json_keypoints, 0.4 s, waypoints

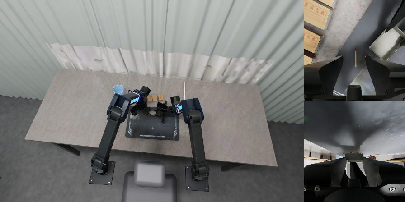R 415 -11 34, 5 83 -55, -99 10 6, 31. L 445 66 31, 10 -12 -99, -82 -57 -2, 42. Camera -100 -21 1161, 48 3 -88, 6 -100 0
{"right": {"points": [408.8, -111.2, 100.1, 440.6, -13.6, 32.7, 389.5, -8.4, 35.8]}, "left": {"points": [433.2, 80.6, 149.2, 420.0, 48.8, 30.1, 470.9, 83.8, 31.2]}}

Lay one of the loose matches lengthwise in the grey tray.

{"right": {"points": [405.8, -107.3, 84.4, 433.0, -8.6, 18.5, 391.9, -5.6, 18.8]}, "left": {"points": [431.0, 80.6, 143.6, 414.6, 50.8, 24.3, 465.8, 87.1, 24.7]}}
